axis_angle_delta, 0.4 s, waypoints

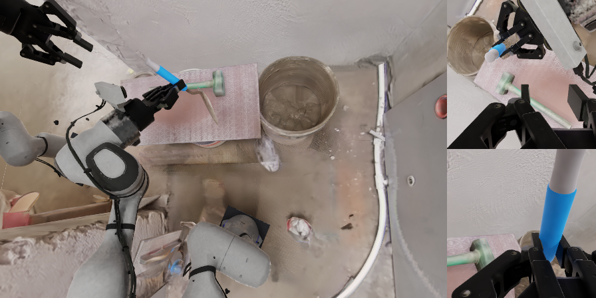R 386 -184 596, 89 -26 -37, -5 -87 49, 22. L 334 -21 747, 1 -53 -85, -78 53 -34, 48. Camera 225 -518 1149, 7 25 -97, 39 -90 -20

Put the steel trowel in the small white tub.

right position: -2.2 2.7 2.3; rotation: -0.21 -0.84 0.49 2.4; gripper: 0.0
left position: 1.7 -3.2 -0.3; rotation: 0.04 0.41 0.91 9.6; gripper: 4.8
